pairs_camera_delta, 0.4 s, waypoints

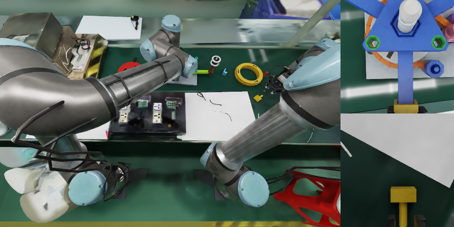R 603 -136 795, -14 45 88, -50 -80 33, 24. L 5 -231 779, 0 38 92, 99 12 -5, 26. Camera 753, 0 -38 -93

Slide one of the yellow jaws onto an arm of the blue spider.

R: position x=+0 y=+0 z=+0 rotation rx=+0.0 ry=+0.0 rz=-0.1 | L: position x=+2 y=-14 z=+6 grip=-26
